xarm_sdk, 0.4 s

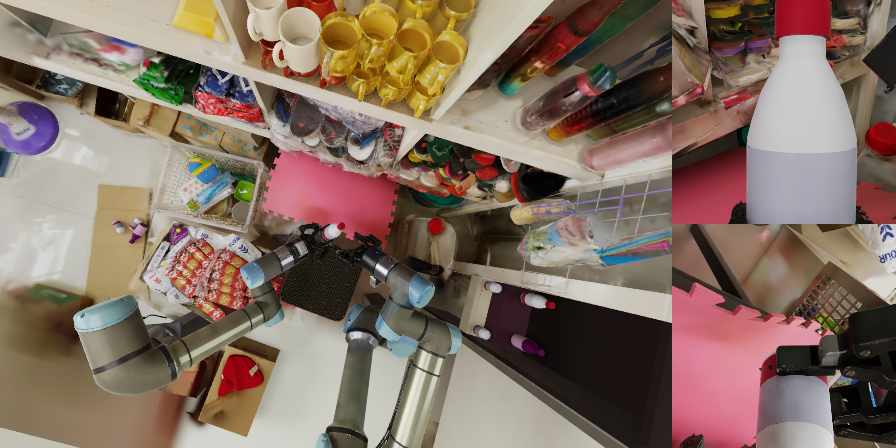R 368 -294 688, 48 56 -67, -37 83 43, 87. L 397 -247 619, 37 -83 -42, -91 -41 0, 46. Camera 372 -226 1601, 6 -5 -100, -8 -100 4
right.set_servo_cartesian([367.6, -293.6, 687.9, 147.6, 37.4, -176.9])
right.set_gripper_position(848)
left.set_servo_cartesian([397.0, -247.1, 618.6, -179.4, -64.9, -66.4])
left.set_gripper_position(451)

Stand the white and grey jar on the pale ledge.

right.set_servo_cartesian([367.4, -293.5, 688.6, 147.6, 37.4, -176.8])
left.set_servo_cartesian([385.5, -259.3, 631.3, -179.5, -64.9, -66.4])
left.set_gripper_position(61)
